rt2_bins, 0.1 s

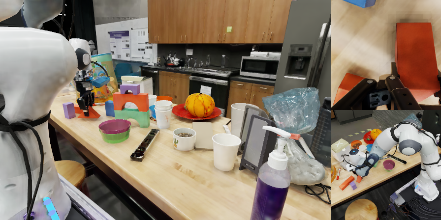R 392 404 32, 1 2 -100, -84 -54 -1, 37. Camera -92 -425 345, 76 56 -32, 59 -81 -1

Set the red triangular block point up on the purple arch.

0 128 128 146 128 128 128 254
